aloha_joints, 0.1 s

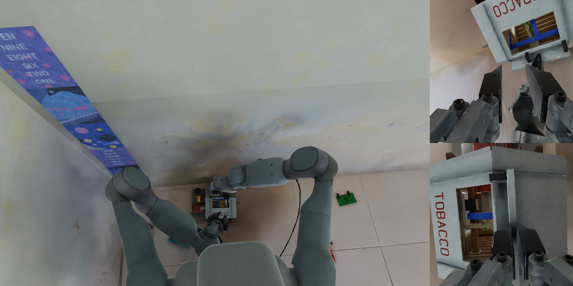R joints 31 74 -111 91 77 -24 -9, 406 -10 187, 2 25 -97, 100 -6 0, 6. L joints -22 -71 107 -131 67 21 68, 289 -9 275, 48 -26 -83, 49 87 1, 22. Camera 64 36 1572, 41 -3 -91, -8 -100 -1
[-0.390, -1.237, 1.861, -2.278, 1.172, 0.361, 1.187, 0.22, 0.536, 1.291, -1.933, 1.594, 1.351, -0.418, -0.162, 0.06]

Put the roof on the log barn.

[-0.390, -1.237, 1.861, -2.278, 1.172, 0.361, 1.187, 0.21, 0.531, 1.307, -1.928, 1.584, 1.360, -0.422, -0.159, 0.00]
